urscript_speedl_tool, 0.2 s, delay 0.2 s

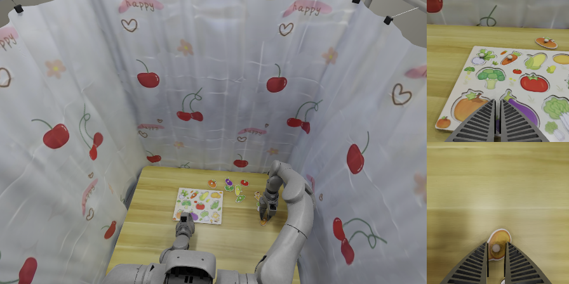R 315 1245 501, -2 97 -24, -100 0 7, 26. L -150 1255 523, -2 65 76, 100 1 2, 7. Camera 1277, 0 74 67, 100 0 0

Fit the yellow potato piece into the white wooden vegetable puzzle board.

speedl(in_tool([0.001, -0.001, 0.009, 0.00, 0.00, 0.00]), a=5) # right
rq_move(195) # right
speedl(in_tool([0.000, 0.000, 0.000, 0.00, 0.00, 0.00]), a=5) # left
rq_move(255) # left
